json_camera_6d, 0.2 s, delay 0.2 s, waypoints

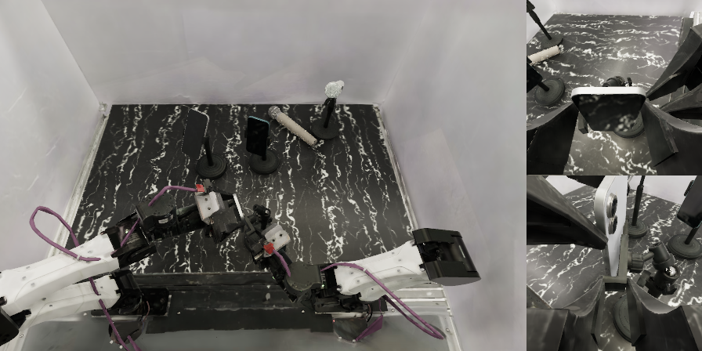R -29 150 790, -60 -68 43, 80 -51 32, 25. L -68 86 761, 91 -23 34, 35 87 -35, 71. Camera 939, 2 -54 -84
{"right": {"position": [-0.029, 0.150, 0.790], "rotation": [-0.003, -0.534, -0.845, 0.802, -0.506, 0.317], "gripper": 0.025}, "left": {"position": [-0.068, 0.086, 0.761], "rotation": [0.221, -0.434, -0.873, 0.346, 0.872, -0.346], "gripper": 0.071}}

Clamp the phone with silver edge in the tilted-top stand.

{"right": {"position": [-0.039, 0.165, 0.789], "rotation": [-0.031, -0.530, -0.847, 0.749, -0.573, 0.332], "gripper": 0.000}, "left": {"position": [-0.072, 0.072, 0.761], "rotation": [0.184, -0.461, -0.868, 0.616, 0.742, -0.264], "gripper": 0.030}}
